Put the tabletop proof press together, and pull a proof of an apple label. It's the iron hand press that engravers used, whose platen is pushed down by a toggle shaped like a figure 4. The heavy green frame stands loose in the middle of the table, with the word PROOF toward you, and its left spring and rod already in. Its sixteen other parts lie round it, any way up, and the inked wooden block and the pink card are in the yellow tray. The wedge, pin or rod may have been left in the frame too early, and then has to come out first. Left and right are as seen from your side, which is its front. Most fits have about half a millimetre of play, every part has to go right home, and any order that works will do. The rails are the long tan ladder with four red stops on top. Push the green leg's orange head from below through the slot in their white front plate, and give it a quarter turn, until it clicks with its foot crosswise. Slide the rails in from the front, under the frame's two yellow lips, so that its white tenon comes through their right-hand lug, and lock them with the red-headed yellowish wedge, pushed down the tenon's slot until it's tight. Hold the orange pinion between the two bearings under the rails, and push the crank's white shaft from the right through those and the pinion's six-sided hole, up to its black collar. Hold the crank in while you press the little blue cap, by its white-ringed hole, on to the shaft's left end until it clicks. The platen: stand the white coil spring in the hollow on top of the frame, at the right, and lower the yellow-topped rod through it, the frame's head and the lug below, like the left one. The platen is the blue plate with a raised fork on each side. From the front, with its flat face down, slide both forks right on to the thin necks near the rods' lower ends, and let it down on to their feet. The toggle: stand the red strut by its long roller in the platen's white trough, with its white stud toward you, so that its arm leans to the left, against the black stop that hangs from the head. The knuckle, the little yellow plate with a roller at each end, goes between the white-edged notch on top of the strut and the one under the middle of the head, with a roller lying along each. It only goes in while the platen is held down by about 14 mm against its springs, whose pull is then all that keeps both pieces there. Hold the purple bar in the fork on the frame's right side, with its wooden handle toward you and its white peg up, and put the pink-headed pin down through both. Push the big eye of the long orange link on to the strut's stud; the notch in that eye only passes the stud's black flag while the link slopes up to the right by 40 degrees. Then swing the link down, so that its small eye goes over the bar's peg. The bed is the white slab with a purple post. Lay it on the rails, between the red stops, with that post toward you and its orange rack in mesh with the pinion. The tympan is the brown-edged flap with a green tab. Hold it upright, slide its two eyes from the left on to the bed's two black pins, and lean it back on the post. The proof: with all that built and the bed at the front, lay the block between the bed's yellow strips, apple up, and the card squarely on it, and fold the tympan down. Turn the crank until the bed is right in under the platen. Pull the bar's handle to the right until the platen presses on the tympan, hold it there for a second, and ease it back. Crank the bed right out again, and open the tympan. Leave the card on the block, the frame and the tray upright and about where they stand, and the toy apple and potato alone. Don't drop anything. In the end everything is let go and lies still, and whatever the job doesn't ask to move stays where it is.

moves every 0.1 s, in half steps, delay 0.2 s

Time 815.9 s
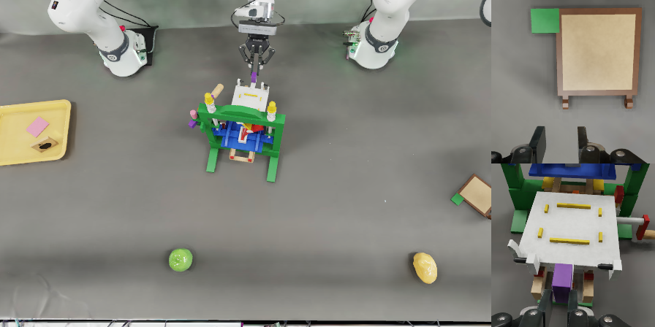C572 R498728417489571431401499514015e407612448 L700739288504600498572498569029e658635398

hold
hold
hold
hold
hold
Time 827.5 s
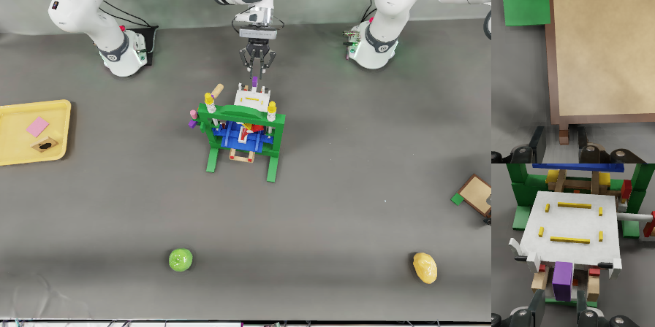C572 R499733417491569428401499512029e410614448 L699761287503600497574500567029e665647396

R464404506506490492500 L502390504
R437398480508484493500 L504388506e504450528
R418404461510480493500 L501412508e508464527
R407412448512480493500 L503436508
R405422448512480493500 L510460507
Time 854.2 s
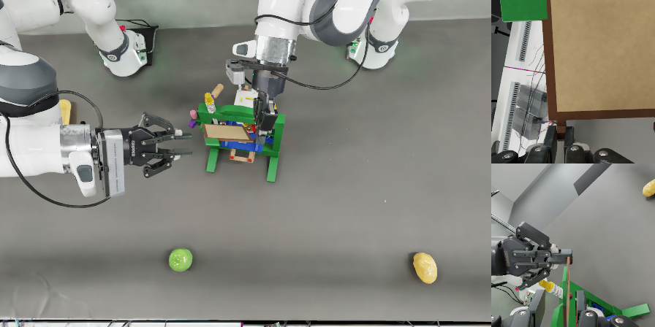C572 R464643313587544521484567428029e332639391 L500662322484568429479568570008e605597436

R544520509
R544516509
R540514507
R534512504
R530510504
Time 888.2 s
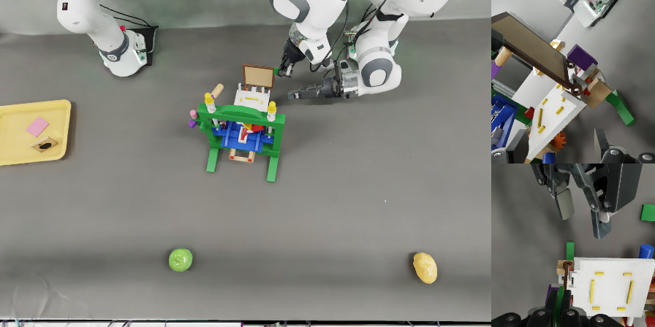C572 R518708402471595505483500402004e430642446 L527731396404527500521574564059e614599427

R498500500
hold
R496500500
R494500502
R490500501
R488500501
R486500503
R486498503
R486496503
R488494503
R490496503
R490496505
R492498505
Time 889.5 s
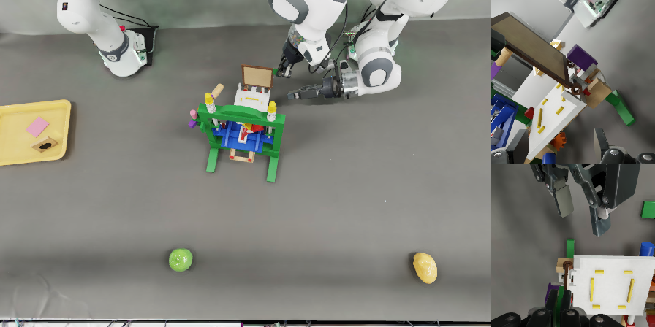C572 R517708402470595506482501402004e430641446 L527731396404527500521574564059e614599427

R492498505
R488498503
R484502499
R482508493
R487512491
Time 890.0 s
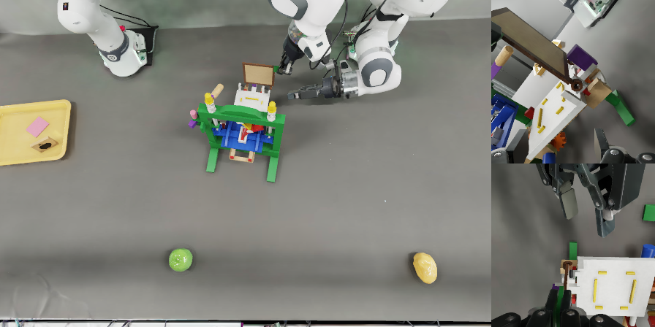C572 R518707404472596506482501402004e429639447 L527731396404527500521574564059e614599427

R491512489
R493510490
R493510490498498506496
R493512490498498506496
R493510490498498506496
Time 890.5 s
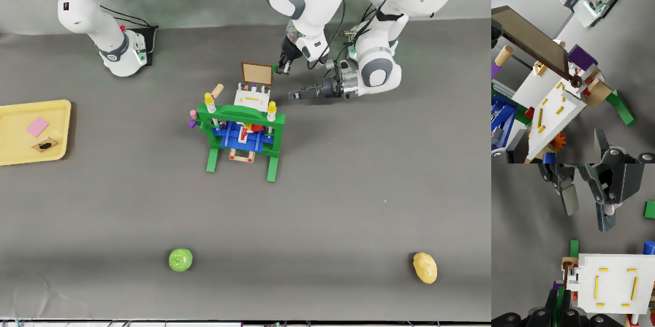C572 R517707404472596506482501402004e428637448 L527731396404527500521574564059e614599427

R493510490498498506496
R495510490498498506496
R495510490498498506496
R497512490498498506496
R499512490498498506496
R501512488498498506496
R501512488498498506496
R503512488498498506496
R503512488498498506496
R505510488
R503510488
R503506488
R505500490
R507494490
R508492493
R508492495
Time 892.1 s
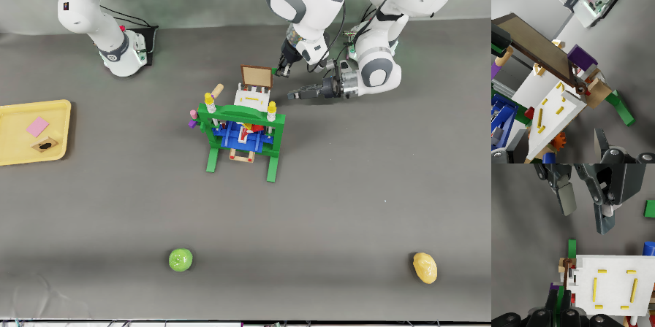C572 R517709403471595506482501402004e429639448 L527731396404527500521574564059e614599427

R508492497
R508492499
R510492499
R510492499
R510490499
R510490499
R512486499
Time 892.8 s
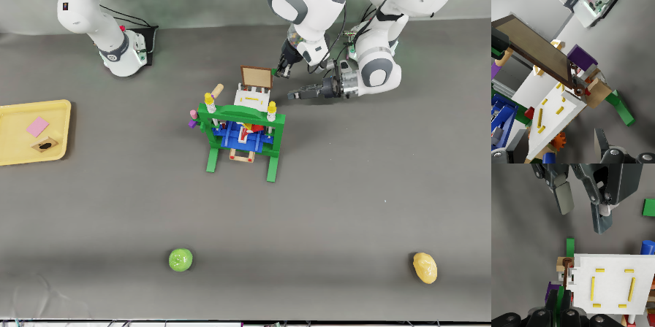C572 R517709403470595506482500402004e430640447 L527731396404527500521574564059e614599427

R512484499
R514480499498500496496e501504492
R516476501e500502494
R518474501498500494496
R520470503498500494496
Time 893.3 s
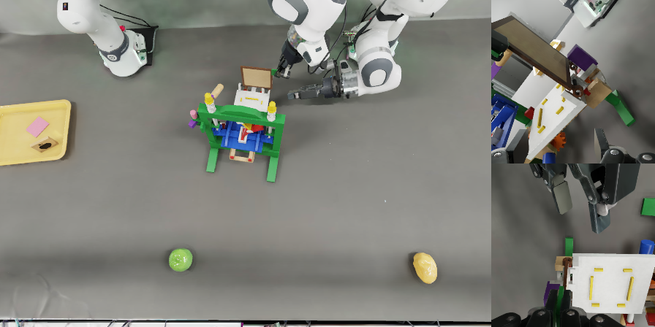C572 R516709402469595506482500402004e430641446 L527731396404527500521574564059e614599427

R520470505498498494496
R520470505498498494496
R522472505498498494496
R522472505498498494496
R522472505498498494496
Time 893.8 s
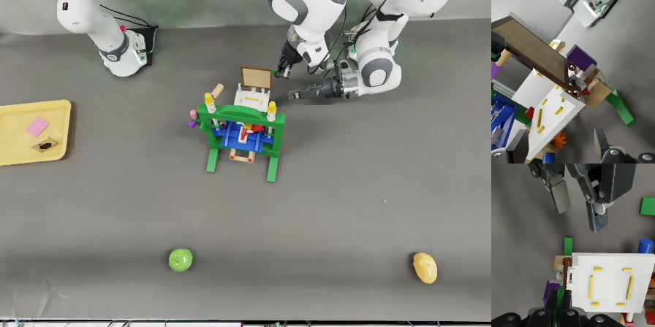C572 R516709402469595506482500402004e430641446 L527731396404527500521574564059e614599427

R522476505498500494496
R518486503498500494496
R514496503
R508504503
R506506502
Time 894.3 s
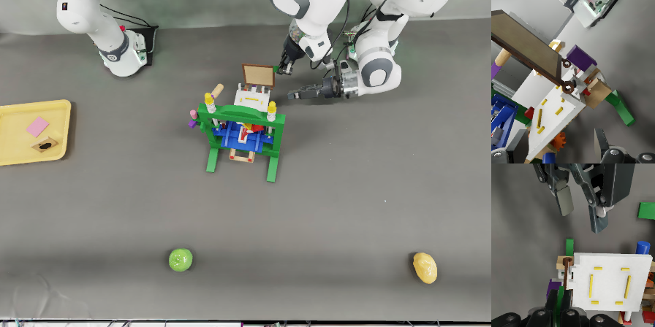C572 R518705402471596505483500401004e430641445 L527731396404527500521574564059e614599427

R504506500
R504502498
hold
hold
hold
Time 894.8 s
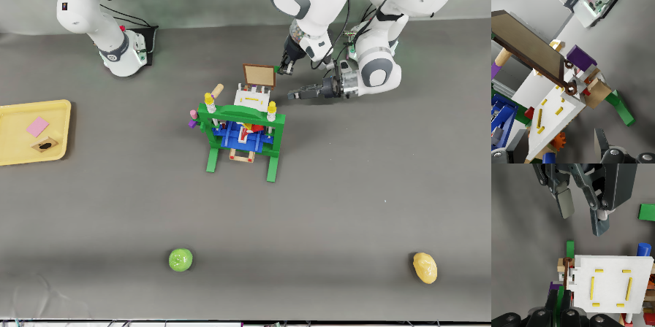C572 R519705402471596505482500402004e430642445 L527731396404527500521574564059e614599427

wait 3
L500496498496502502500
L498494496494502502500
L499490486482504503500
L497484480472506504500
L498478470460508505500
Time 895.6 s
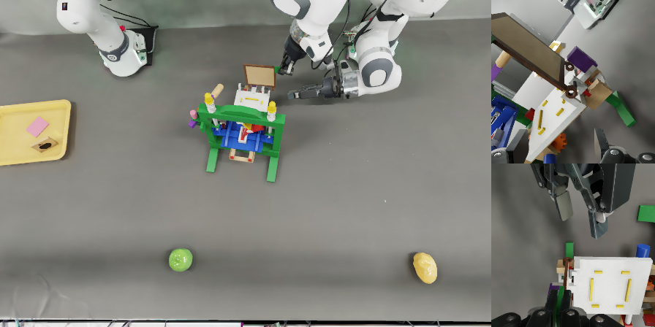C572 R519705402472596505482500402004e430642445 L527731396404526501521574563059e614599427

L498476466452510505500
L498474464445510507467
L498474464443510506467
L500474466443510506467
L500476466443510506483
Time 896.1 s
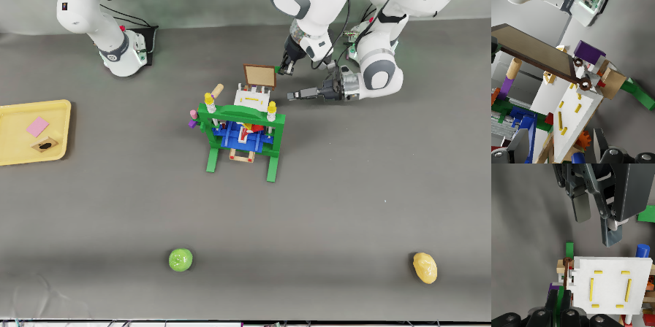C572 R519705402472596505482500402004e430642445 L526727391403523500521588543050e614599428

L500476466443510508500
L500476468443510508500
L502478470443508508500
L502482472443508508500
L502484476443508508500
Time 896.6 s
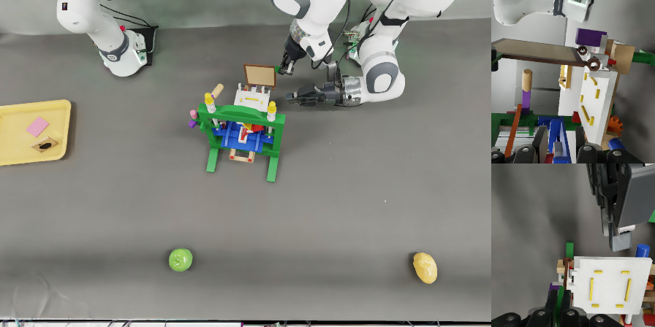C572 R519705402472596505482500402004e430642445 L525721386402519501519598510026e615599428

L501486480443508508500
L501488482443508508500
L501490484445508509500
L499492488445510509500
L499494492445510509500
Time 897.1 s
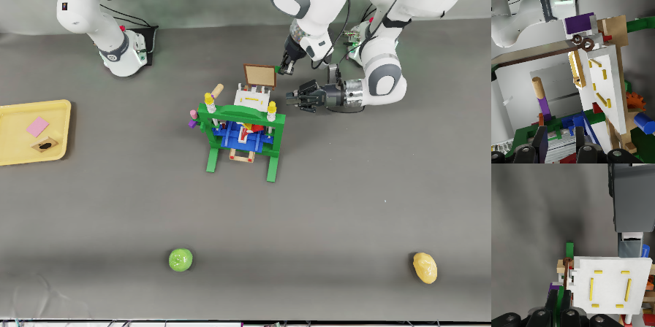C572 R519705402472596505482500402004e430642445 L524717383401515502514596476026e615599428

L498498496443508510500
L498500498443508510500
L500502502445508511500
L500504506445508511500
L499506510445508513500
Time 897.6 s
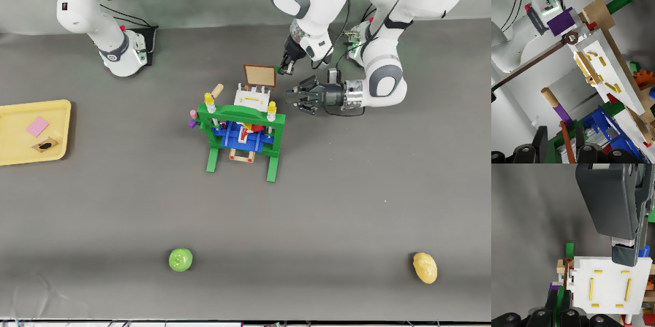C572 R519705402472596505482500402004e430642445 L524715384401512505508583445026e615599428

L499508514445508513500
L499512518447508513500
L499514522447508513500
L498514526447508513500
L498514530445508513500
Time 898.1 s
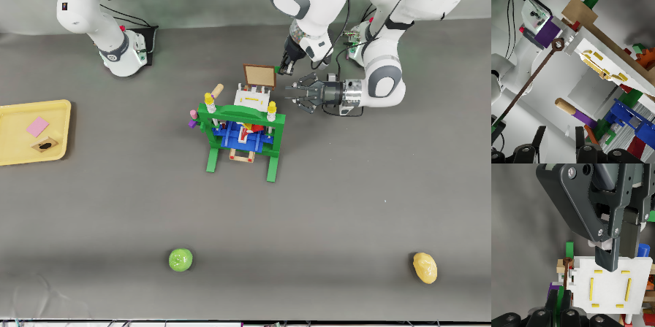C572 R519705402472596505482500402004e430642445 L523714387401510509499561421026e615599427

L498516536445506511500
L495516540445508511500
L495516542449508511500
L493514540455508509500
L492514534461506508500e495506486
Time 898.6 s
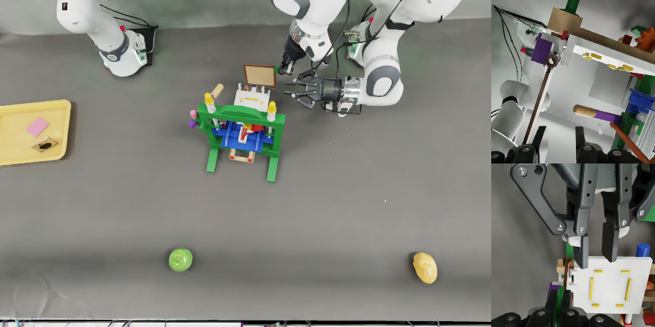C572 R519705402472596505482500402004e430641445 L523715393401508513490532406026e616600425

L492512526472504506500
L493512522476502506500
L497512518476502506500
L499512518474500506500
L501512514478500507500
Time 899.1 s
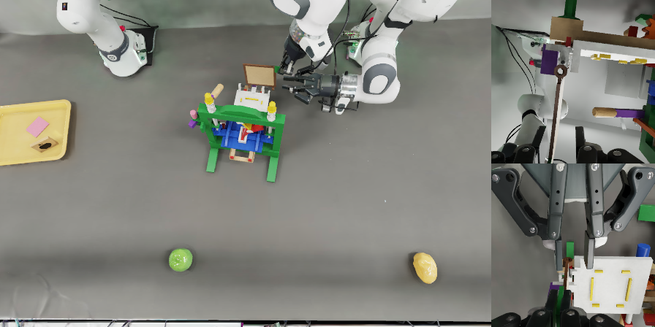C572 R519705402472596505482500402004e430641445 L522715399402508517485514402026e615600426

L499510512480500505500
L499510512482500505500
L499508508486498505500
L500508506488498503500
L500508504492498503500
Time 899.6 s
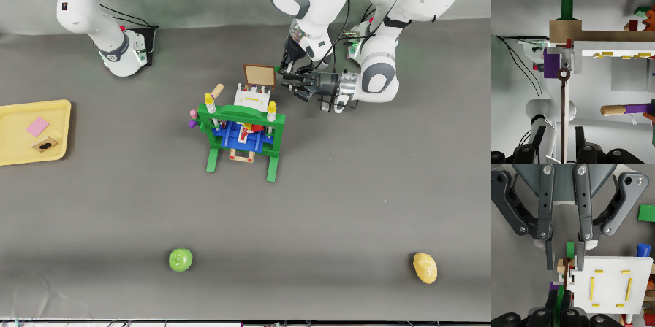C572 R519705402472596505482500402004e430641445 L522716401402508518483504402026e614600426

L500508502492498503500
L500508502494498504500
L500508502494498504500
L500508500496496502500
L500506500
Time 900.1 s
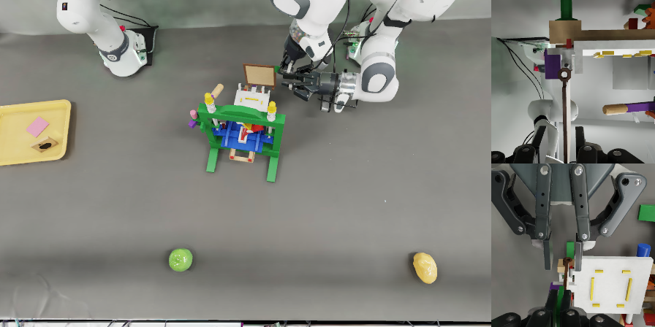C572 R519705402472596505482500402004e430641445 L522716402402508518482501402026e614600426

L498506496
L498504494
L497502492
L497500492
L498498494
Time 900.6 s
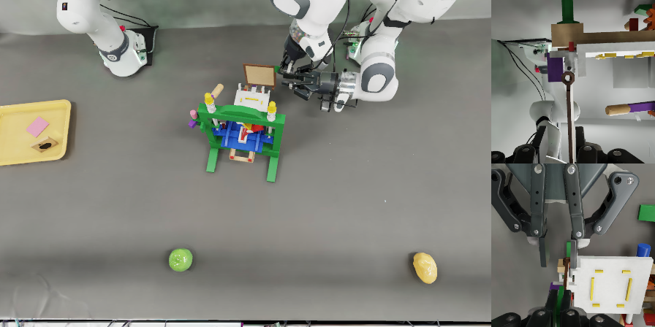C572 R519705402472596505482500402004e430641445 L522717403402507517483499402026e614600425

L498498496
hold
hold
hold
hold
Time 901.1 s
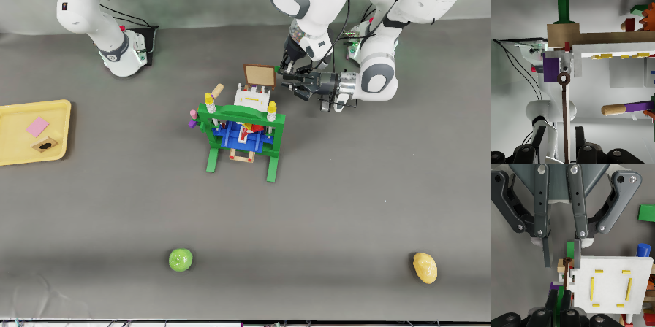C572 R519705402472596505482500402004e430641445 L522717402401507516484500401026e614600424

L492500501
L484500501
L470502504
L459504507
L463506508
L463510508
L468514506498504498500
L470514504
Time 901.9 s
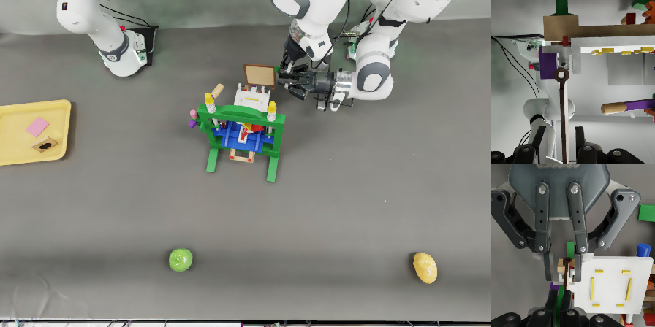C572 R519705402472596505482500402004e430641445 L518716402401506515485500401026e613601424

L472516502
L474516500
L474514502
L476514502
L478514503
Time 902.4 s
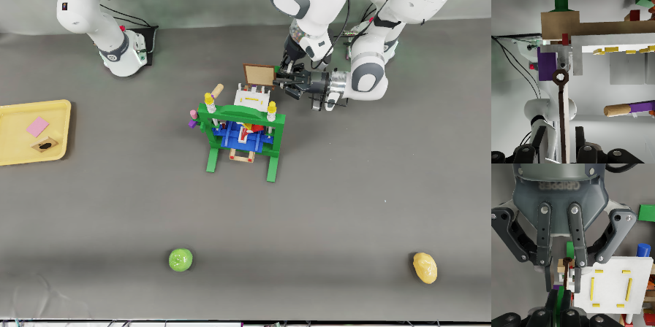C572 R519705402472596505482500402004e430641445 L514716403401505516484499401026e612601423

L480514503
L484512501
L486512501
L488512501
L490512501
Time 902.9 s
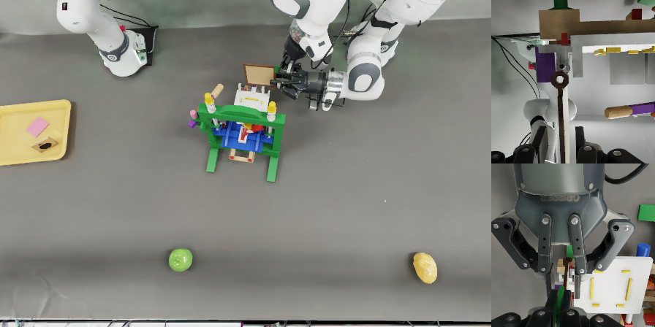C572 R519705402472596505482500402004e430641445 L511716403401505516484499401026e611602422

L490512501
L490512501
L490510501
L494508500
L496504500
hold
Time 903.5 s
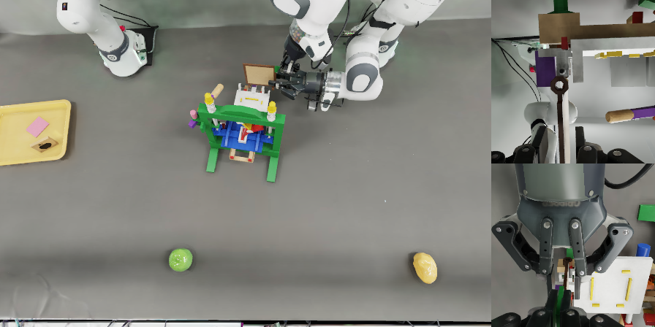C572 R519705402472596505482500402004e430641445 L510717404402507517483499401026e611602422

hold
L502500500500500500474
L502498500500500500474
L502498500500500500475
L502498500500500500491
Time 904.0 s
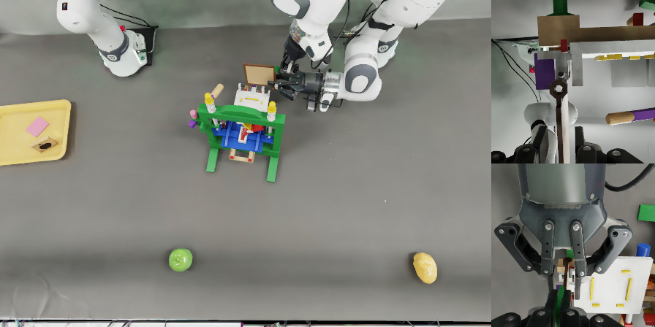C572 R519705402472596505482500402004e430641445 L510718404402507517483499401017e611603421

L502498500500500500495
L502498500500500500495
L502498500500500500495
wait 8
R500500500500500500518
R500500500500500500518
R500500500500500500517
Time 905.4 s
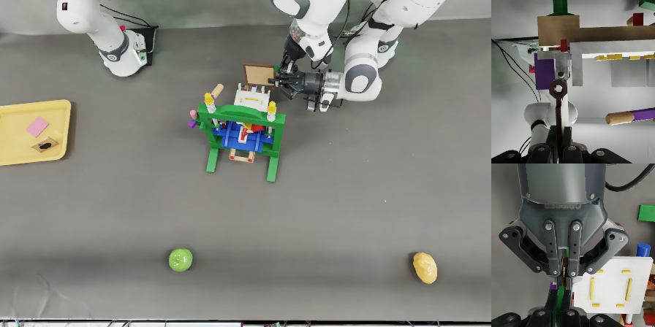C572 R519705402472596505482500402004e430641445 L510718404402507517483499401005e611603421

R500500500500500500506
hold
hold
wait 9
R498498502
R498494502
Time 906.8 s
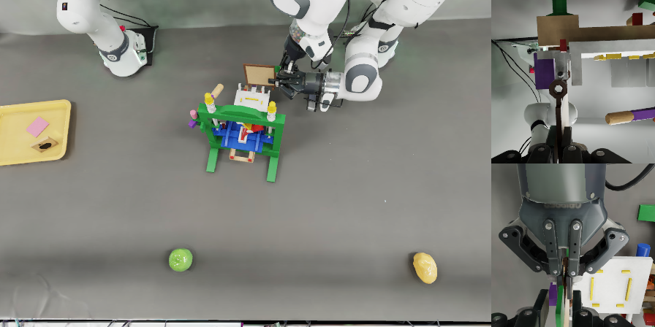C572 R519705402472596505482500402021e430641445 L510718404402507517483499401005e611602421

R494484502
R490474501
R484464503 L500500500
R482458503
R480462505
R482468503 L498502500500500502495
R482476501 L496504500
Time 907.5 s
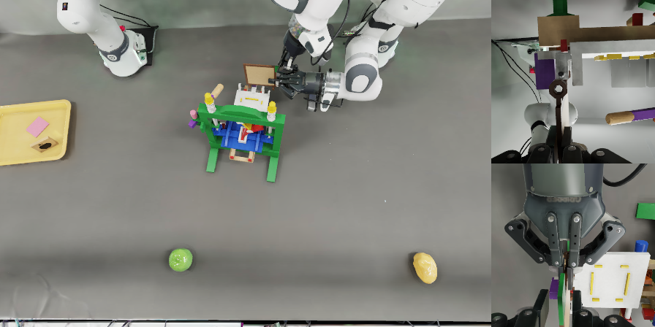C572 R518700402473596505482500402021e429639446 L510718404402507517483499401005e611602421

R484480499 L496504500502500504495
R484484499 L496504500
R486486499 L494508502501500508495
R486486499 L492512501501500510495
R488490497 L490516501501502510495
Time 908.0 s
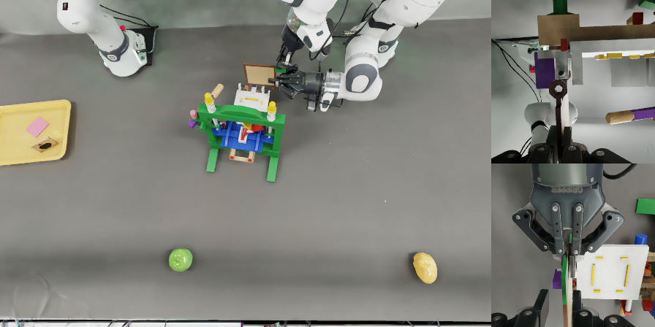C572 R517696403473596506482501402021e428637446 L510717404402506517483499401005e611603421

R488492497 L490520499501502512495
R488494495 L490520497499502510495
R490496495 L490518495499502510495
R490496495 L490516495499502508495
R490496497 L492514497498502506495
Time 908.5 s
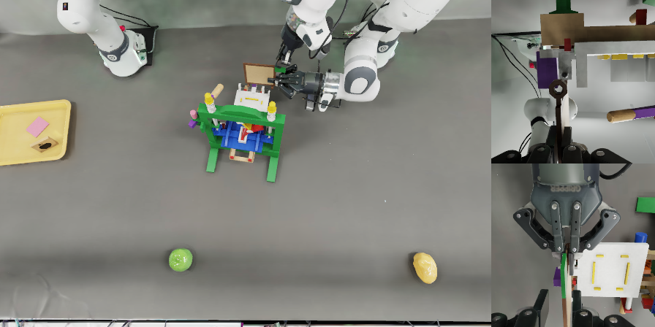C572 R517695403473596506482501402021e427636446 L509718404401503516484500401005e611604418

R492496496 L494512498498502506495
R492496496 L494512498498504504495
R494498494 L494512498
R496498496 L494510498
L496508500
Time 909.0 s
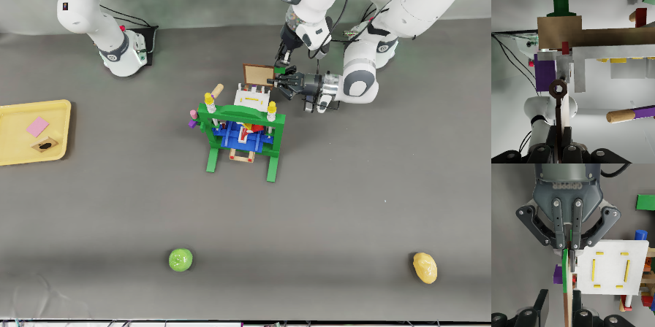C572 R516695403472596506482501402021e427636446 L509719404401501517483500401005e611606414

L498504504
L500500504
L500498504
L500496504
L500496504
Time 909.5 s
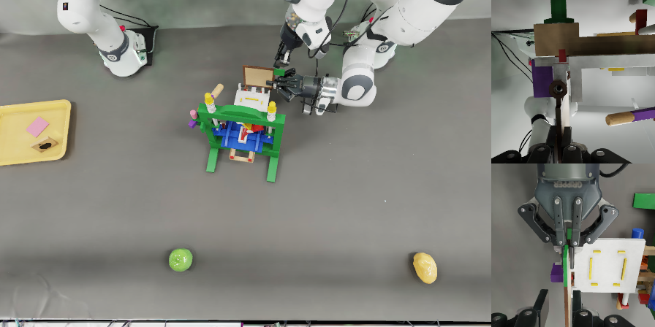C572 R515695403472596505482500402021e427636446 L508720404401500517483500401005e612609411

L500496502
L502496502
L502496500
L502496500
L502496500
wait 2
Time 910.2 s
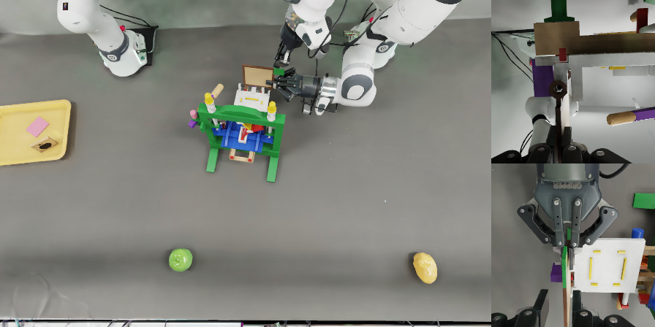C572 R515695403472596505482500402021e427636446 L508720404402500518482499402005e612609411

L504502502
L504502502
L502502502
hold
hold
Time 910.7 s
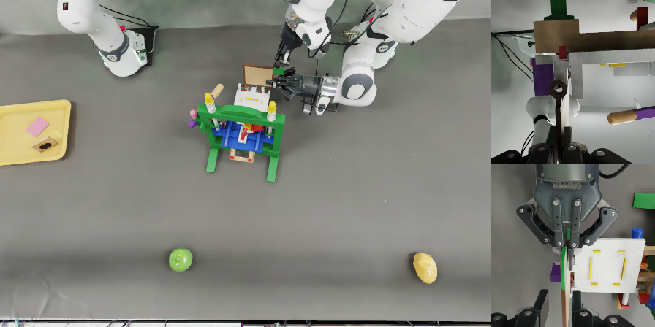C572 R515695403472596505482500402021e427636446 L508720404402500518482498402005e611608412

hold
hold
hold
hold
hold
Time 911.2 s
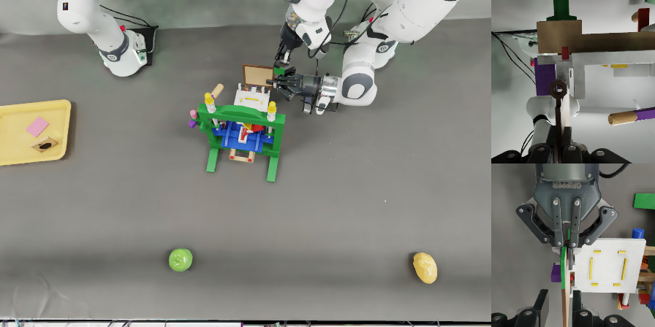C572 R515695403472596505482500402021e427636446 L508720404402500518482499402004e611608412

L498502498
L498502496
L496502496
L496502496
L496502496
L496502496
L494502496
L494502496
L494500496
L494500496
L496502498
L496502500
L496502500
L496502502
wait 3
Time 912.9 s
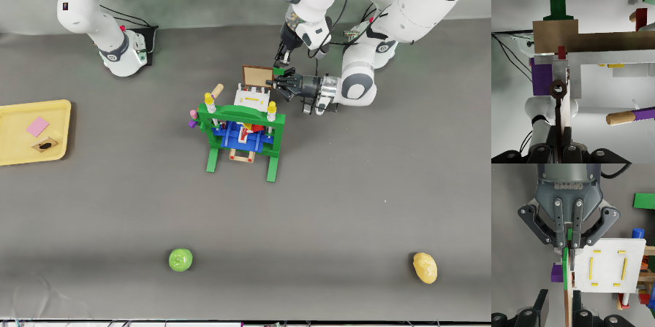C572 R515695403472596505482500402021e427636446 L508720404402501517482499402004e611608412

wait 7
L500500500500502502495
hold
hold
hold
hold
L502500504
L502500504
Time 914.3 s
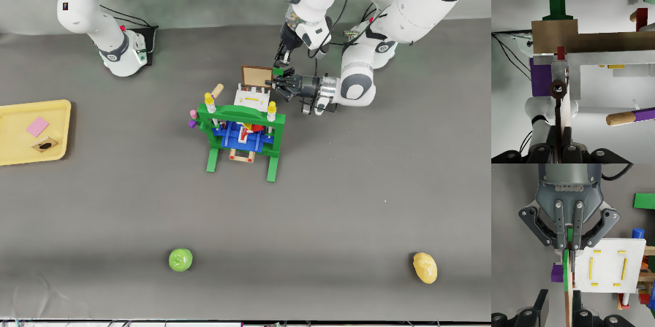C572 R515695403472596505482500402021e427636446 L507720404402500518482500402004e611608412

L504500504
L504500504
L504500504
L502500502
hold
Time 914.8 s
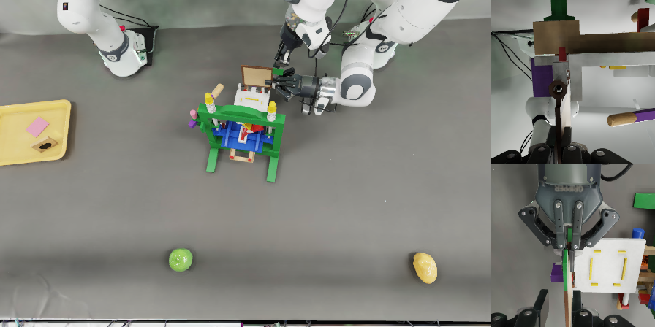C572 R515695403472596505482500402021e427636446 L507720404402500518482500402004e611608411

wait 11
L498498500
hold
L496498500
L494498502
L492498501
L490498501
L488498501
L486498503
L484498503
L484498505
L484498505
L484498505
L484498503
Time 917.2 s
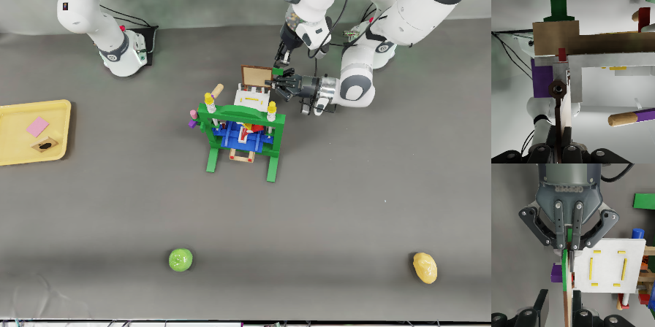C572 R515695403472596505482500402021e427636446 L507720404402500519481499402004e611609411

L486498503
L486500501
L490500501
L490500499
L492500499
L494500500
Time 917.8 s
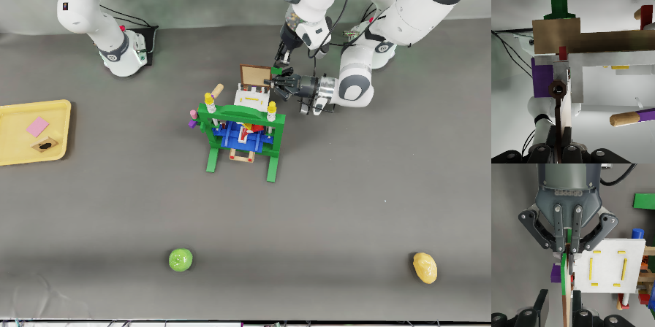C572 R515695403472596505482500402022e427636446 L506720404402499519481499402004e611609411

hold
hold
L504502498
L504502498
L504502498
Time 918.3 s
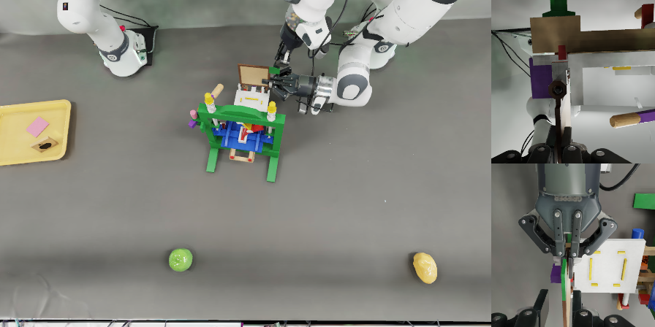C572 R515695403472596505482500402022e427636446 L505720405402500519481499402004e610609411

L504502498
L504502498
L504502498
L504502498
L504502498
L504502498
L504502498
L504502498
L504502498
L504502498
L504502498
L504502498
hold
L502502500
L500502500
L498502502
L496502502
L494502502
L492502501
L490502503
L488502503
L488502503
L488502503
L488502503
L488502503
L488502501
L490502501
L492502501
L494502500
L496502500
hold
